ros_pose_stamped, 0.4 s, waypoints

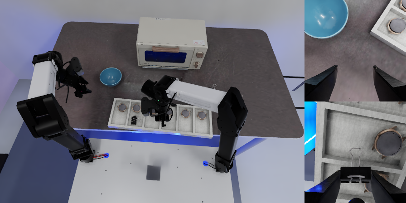R 199 -19 65, 0 0 -100, 99 11 0, 40. L 283 333 139, 24 -41 -88, -87 -49 -1, 49. Camera -175 11 857, 49 2 -87, 6 -100 2
right_pose: {position: {x: 0.1992, y: -0.0193, z: 0.0649}, orientation: {x: 0.667, y: 0.745, z: -0.001, w: 0.001}}
right_gripper: {position: 0.0402}
left_pose: {position: {x: 0.2832, y: 0.3328, z: 0.1385}, orientation: {x: 0.837, y: -0.489, z: 0.213, w: 0.120}}
left_gripper: {position: 0.0492}

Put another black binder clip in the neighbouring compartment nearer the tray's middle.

right_pose: {position: {x: 0.1921, y: -0.0014, z: 0.0660}, orientation: {x: 0.668, y: 0.744, z: 0.005, w: 0.001}}
right_gripper: {position: 0.0298}
left_pose: {position: {x: 0.2831, y: 0.3333, z: 0.1383}, orientation: {x: 0.837, y: -0.490, z: 0.212, w: 0.118}}
left_gripper: {position: 0.0499}
